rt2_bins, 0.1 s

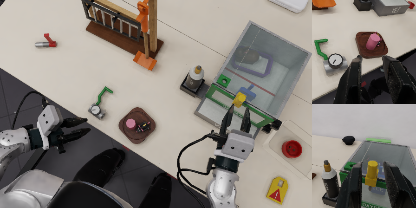R 356 -121 227, 97 26 -1, 26 -97 4, 27. L 153 183 114, 72 -55 -42, -47 -83 28, 26. Camera 145 -36 849, 20 12 -97, 52 -85 0

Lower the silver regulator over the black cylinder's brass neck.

0 128 128 128 128 128 128 168 136 135 122 125 137 137 177
